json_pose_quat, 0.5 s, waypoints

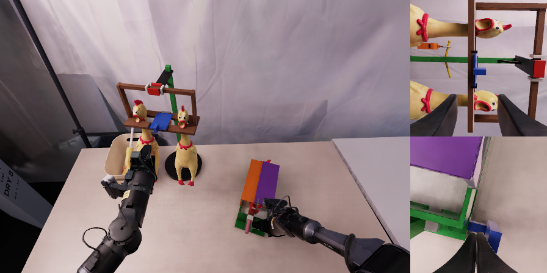R 250 -193 62, 27 -3 -96, -13 -99 -1, 0. L 331 207 427, 100 -6 -1, 1 1 100, 40. Camera -63 51 894, 70 -1 -71, -3 -100 -2
{"right": {"position": [0.250, -0.193, 0.062], "rotation": [0.004, 0.988, -0.067, 0.137], "gripper": 0.000}, "left": {"position": [0.331, 0.207, 0.427], "rotation": [0.513, 0.516, 0.490, 0.479], "gripper": 0.040}}

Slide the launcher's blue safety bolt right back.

{"right": {"position": [0.242, -0.186, 0.100], "rotation": [0.008, 0.989, -0.067, 0.132]}, "left": {"position": [0.331, 0.207, 0.428], "rotation": [0.514, 0.516, 0.491, 0.479]}}
